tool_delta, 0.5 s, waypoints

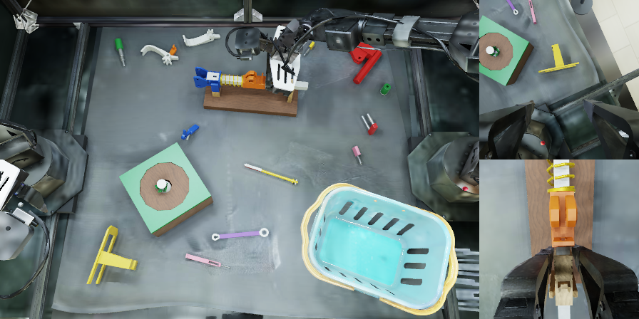R 56 785 454, -32 95 1, 10 2 100, 18. L -346 609 92, 22 97 -12, -46 -1 -89, 61. Camera 862, -2 95 32, 100 2 0

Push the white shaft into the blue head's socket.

R507497500500502500482 L500500500500500500501
